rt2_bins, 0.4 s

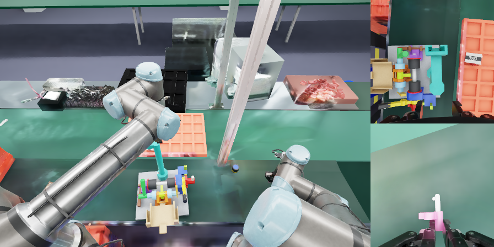R 402 -406 64, 10 -9 -99, -32 -95 5, 15. L 450 143 341, 1 -1 -100, 99 13 1, 48. Camera -59 10 974, 68 4 -73, 5 -100 0

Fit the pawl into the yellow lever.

0 126 143 131 130 130 150 255 128 128 128 128 128 128 118
